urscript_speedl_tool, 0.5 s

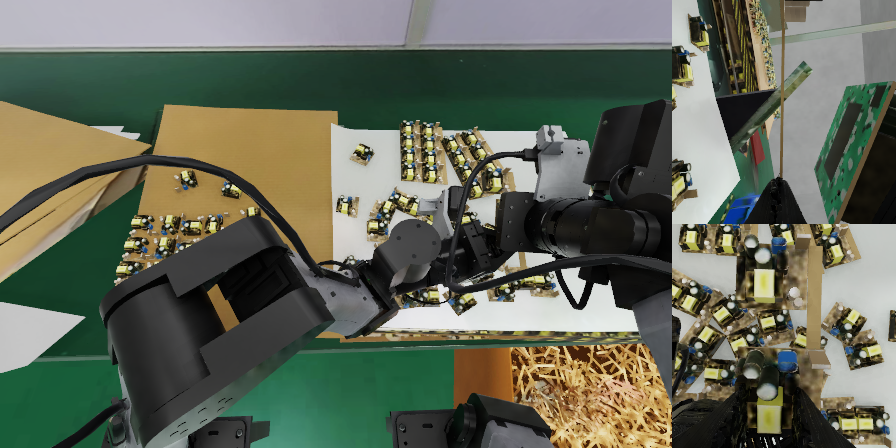R 241 379 225, 6 81 58, 100 -2 -8, 23. L 256 416 207, 96 -2 26, 2 -99 -15, 1. Camera 523, 1 87 49, 100 -1 0

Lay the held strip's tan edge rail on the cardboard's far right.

speedl(in_tool([-0.007, 0.125, -0.015, -0.05, -0.28, -0.02]), a=5) # right
rq_move(255) # right
speedl(in_tool([-0.001, 0.001, 0.001, 0.00, 0.00, 0.00]), a=5) # left
rq_move(255) # left
